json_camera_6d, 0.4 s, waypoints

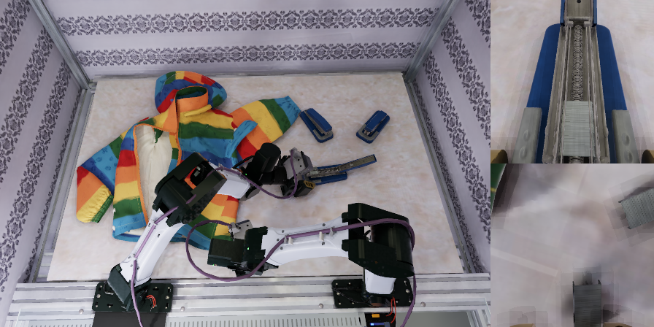R 11 260 927, -5 31 95, 95 -29 14, 27. L 192 38 1058, 92 3 40, 19 85 -50, 59. Camera 953, -1 -49 -87
{"right": {"position": [0.011, 0.260, 0.927], "rotation": [-0.322, -0.905, 0.277, 0.945, -0.293, 0.142], "gripper": 0.027}, "left": {"position": [0.192, 0.038, 1.058], "rotation": [0.355, -0.531, -0.769, 0.188, 0.847, -0.497], "gripper": 0.059}}

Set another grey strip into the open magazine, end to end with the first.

{"right": {"position": [0.015, 0.258, 0.921], "rotation": [-0.316, -0.902, 0.293, 0.948, -0.287, 0.140], "gripper": 0.028}, "left": {"position": [0.192, 0.038, 1.058], "rotation": [0.358, -0.524, -0.773, 0.173, 0.851, -0.496], "gripper": 0.045}}
